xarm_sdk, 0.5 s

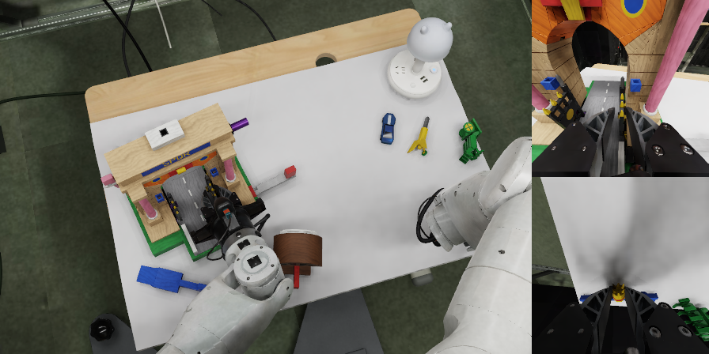R 270 -543 39, 10 -47 -88, 98 20 0, 17. L 448 -27 93, 85 17 -50, 20 -98 1, 17. Camera 83 -37 1230, 31 -8 -95, -26 -96 0
right.set_servo_cartesian([270.1, -543.1, 39.5, -180.0, 28.7, 101.4])
right.set_gripper_position(183)
left.set_servo_cartesian([447.5, -26.5, 92.7, 179.3, -60.3, 12.1])
left.set_gripper_position(181)

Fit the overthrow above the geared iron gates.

right.set_gripper_position(0)
left.set_servo_cartesian([378.4, -25.0, 137.4, 183.5, -57.8, -4.9])
left.set_gripper_position(189)
